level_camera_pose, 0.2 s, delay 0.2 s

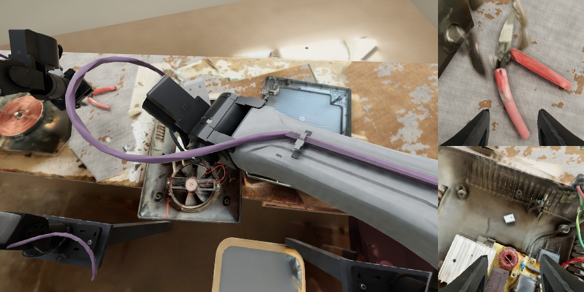R -68 394 216, -17 80 57, 95 -1 30, 41. L -461 435 358, -28 82 49, 74 -14 66, 38. Camera 513, -6 93 37, 100 7 0
R483598304483580557595499530041 L385609340472582549574486566038

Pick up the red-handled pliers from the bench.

R483598304483580557595499530040 L384609341457581539553488584036
